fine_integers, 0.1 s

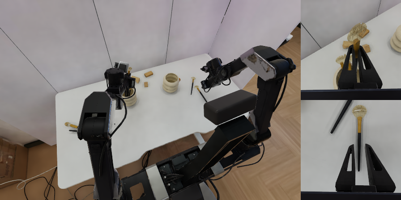R 366 -336 83, 39 -2 -92, -5 -100 0, 20. L 497 99 233, 78 -52 -35, -57 -82 -7, 8. Camera -44 193 802, 51 -21 -83, -37 -93 0
36645,-33562,8281,30737,-804,6163,1959,49738,9851,23260,22405,-7674,15952,753

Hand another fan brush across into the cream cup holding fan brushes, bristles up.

36586,-33647,7707,30819,-810,5826,1996,49665,9781,22451,22512,-7600,15873,0
